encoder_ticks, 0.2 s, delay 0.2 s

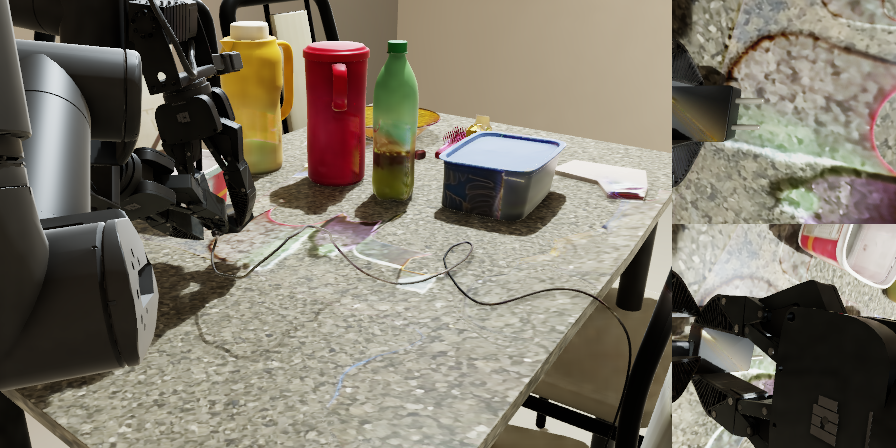R joints 5 -17 49 -134 -14 70 -43, 352 -9 72, 79 10 -61, 41 -83 38, 30. L joints -62 35 -89 -112 150 -13 70, 383 -2 67, 12 -22 -97, 41 -88 25, 38. Camera -141 -617 389, 71 59 -38, 64 -77 0
2105,1854,2607,526,1893,2840,1555,30,1340,2442,1036,776,3753,1901,2842,38

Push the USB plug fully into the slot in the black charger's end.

2142,1843,2576,434,1882,2897,1540,30,1330,2399,1026,826,3764,1903,2883,0
